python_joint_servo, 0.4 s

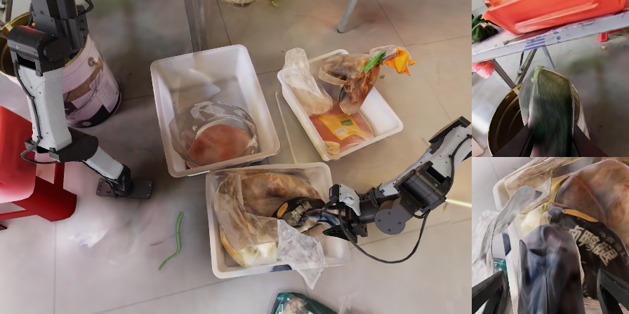R joints 134 55 63 -57 26 51, -119 -220 253, -9 72 -68, 94 -17 -30, 78. L joints -18 87 143 -81 -49 0, 290 493 534, 79 54 -29, 45 -83 -33, 22. Camera -282 28 1020, 39 2 -92, 6 -100 1
right.servo_j([2.334, 0.954, 1.097, -1.003, 0.452, 0.893])
right.gripper.move(0.078)
left.servo_j([-0.307, 1.523, 2.495, -1.417, -0.854, 0.006])
left.gripper.move(0.022)

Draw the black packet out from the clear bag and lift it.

left.servo_j([-0.128, 1.570, 2.409, -1.426, -0.830, -0.186])
left.gripper.move(0.000)
